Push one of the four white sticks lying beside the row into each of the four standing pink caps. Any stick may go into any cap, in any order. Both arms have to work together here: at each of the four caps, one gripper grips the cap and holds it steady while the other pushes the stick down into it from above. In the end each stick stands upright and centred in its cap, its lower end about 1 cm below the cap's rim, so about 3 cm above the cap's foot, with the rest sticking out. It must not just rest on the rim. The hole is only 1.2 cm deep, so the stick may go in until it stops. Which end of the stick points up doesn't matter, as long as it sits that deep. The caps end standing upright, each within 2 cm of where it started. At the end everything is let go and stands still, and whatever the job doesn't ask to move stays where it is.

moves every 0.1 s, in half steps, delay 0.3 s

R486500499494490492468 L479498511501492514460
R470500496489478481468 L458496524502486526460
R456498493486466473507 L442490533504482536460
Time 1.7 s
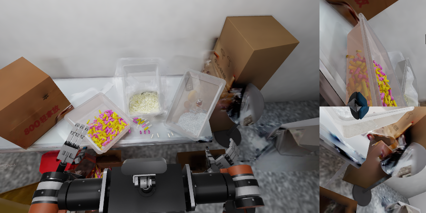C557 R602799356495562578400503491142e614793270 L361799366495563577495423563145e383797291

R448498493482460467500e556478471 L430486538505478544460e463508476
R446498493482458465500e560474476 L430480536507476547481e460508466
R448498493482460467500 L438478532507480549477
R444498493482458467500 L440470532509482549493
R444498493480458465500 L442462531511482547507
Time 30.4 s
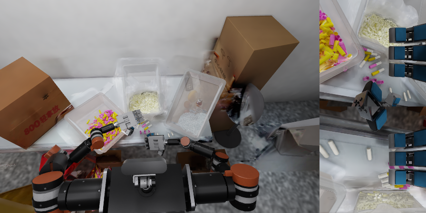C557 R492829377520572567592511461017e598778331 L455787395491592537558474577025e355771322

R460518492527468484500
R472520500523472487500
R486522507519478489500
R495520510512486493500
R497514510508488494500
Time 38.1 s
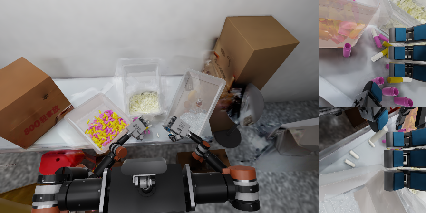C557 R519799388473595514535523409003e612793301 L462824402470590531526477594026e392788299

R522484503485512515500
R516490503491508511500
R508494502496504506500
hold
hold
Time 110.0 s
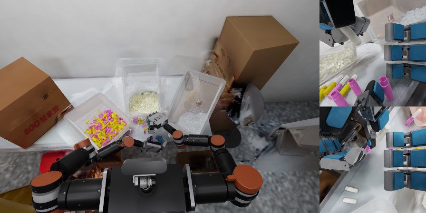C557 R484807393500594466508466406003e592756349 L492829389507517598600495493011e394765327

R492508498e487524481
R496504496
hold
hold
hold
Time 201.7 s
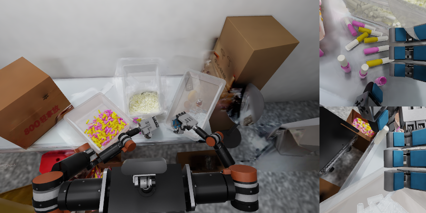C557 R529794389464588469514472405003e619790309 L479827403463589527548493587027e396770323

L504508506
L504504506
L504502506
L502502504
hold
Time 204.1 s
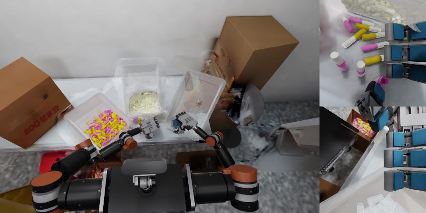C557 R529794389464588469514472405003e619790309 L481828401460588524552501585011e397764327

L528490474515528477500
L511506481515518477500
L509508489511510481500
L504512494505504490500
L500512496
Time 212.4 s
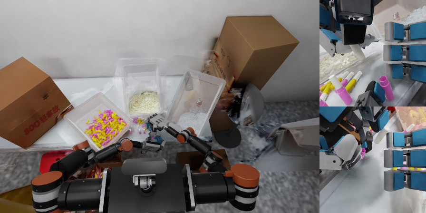C557 R481812392476592467524473407003e591778331 L489829389502515599600494499010e390769325

R511524487506500496500
R505518490
R504514496
R502510500
R502506500e505492510
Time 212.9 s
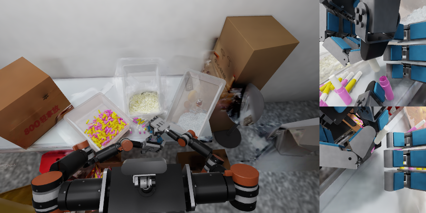C557 R483818389480594472524477406003e593781328 L489829389502515599600494499010e390769325

hold
hold
hold
hold
hold
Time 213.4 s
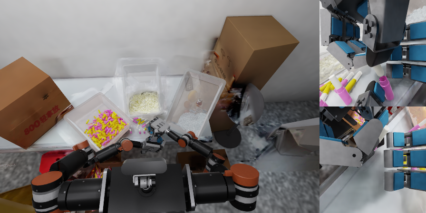C557 R484820389480594472524477406003e594780329 L489829389502515599600494499010e390769325

hold
R500502500
R500504500
R500506500498500498500
R500506500
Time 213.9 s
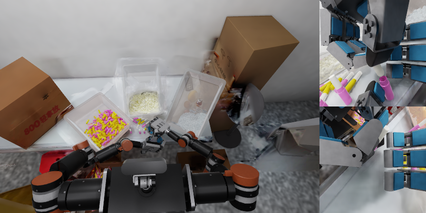C557 R484820389480594472524477406003e594780329 L489829389502515599600494499010e390769325

R498504500
hold
R500504500
R500504500
R502504500
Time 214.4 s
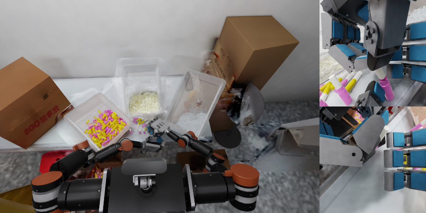C557 R484821389480594471524476406003e594779329 L489829389502515599600494499010e390769325

R502504500
R500504500
R500506500
R500506500
R502504502
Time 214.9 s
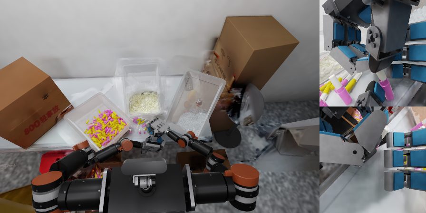C557 R484822389481594471524476406003e594779330 L489829389502515599600494499010e390769325

R502504502
R502506500
R500506500
hold
R500504500
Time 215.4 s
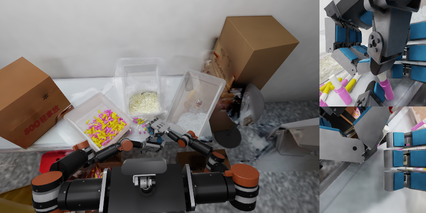C557 R484823389480594471524476406003e594778331 L489829389502515599600494499010e390769325

R500504500
R502504500
R502504500
R500506500
R500504500
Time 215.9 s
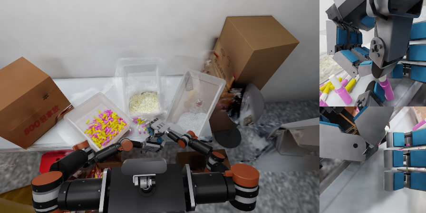C557 R484824389480594471524476406003e594778331 L489829389502515599600494499010e390769325

R500500500
hold
hold
hold
R500502500500500500513
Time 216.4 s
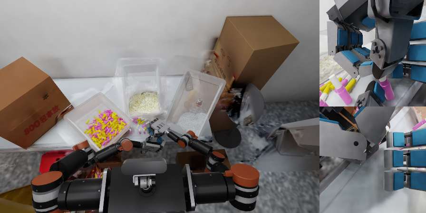C557 R484824389480594471524476406003e594778331 L489829389502515599600494499010e390769325

R500502500500500500513
R500500500500500500505
hold
hold
hold
hold
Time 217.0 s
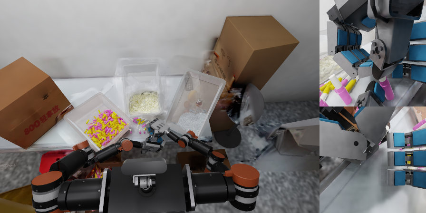C557 R484824389480594471524476406012e594778331 L489829389502515599600494499010e390769325

R500498498
R500492498
R498486498
R496478500
R496472502
R518446505
R537422510
R553414511
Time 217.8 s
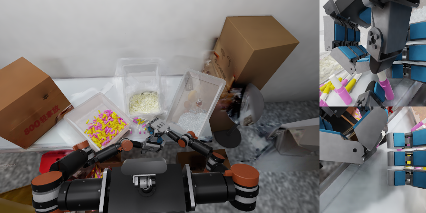C557 R484821389481594471524476406012e594780329 L489829389502515599600494499010e390769325

R563414512
R586440509
R602466504
R608486499e597500494
R610490497e599496490
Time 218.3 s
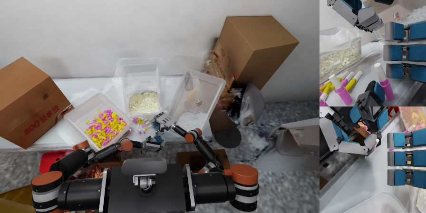C557 R497802391480594471525476406013e595786320 L489829389502515599600494499010e390769325

R596494496
R578494497
R554496497
R538498498
R520498499
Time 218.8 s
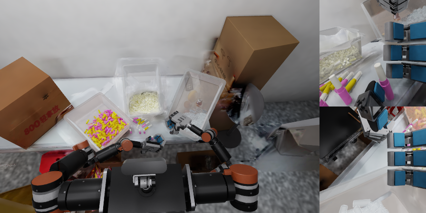C557 R523798390480594471524476406013e615787318 L489829389502515599600494499010e390769325

R506498500
hold
hold
L500500500500500500520
L500500500500500500520
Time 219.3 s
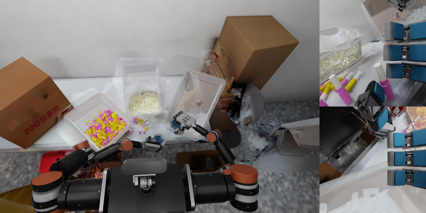C557 R530797390480594471524476406013e621786315 L489829389502515599600494499010e390769325

L500500500500500500510
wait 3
L496500500496498500500
L490500501494496500500
L492500504484486499500
L498502502474476498500
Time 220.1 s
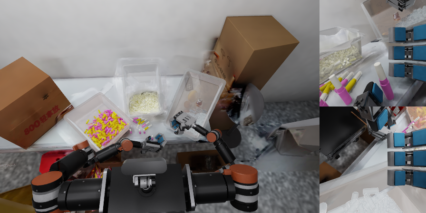C557 R530797390480594471524476406013e621786315 L489830389501516599600494500024e390769326

L502498500472474494500
L500498500472474492500
L500498502472474492500
L502498502473474490500
L502498500475474488500
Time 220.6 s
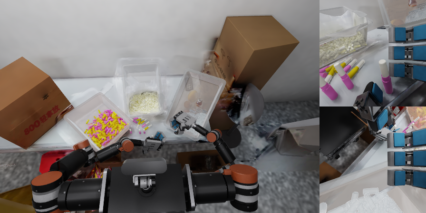C557 R530797390480594471524476406013e621786315 L487830389484537592598494520024e391768326

L500500500475474488500
L500502500475476486500
L500500500475474482500
L500500500475472480500
L500502500475474480500
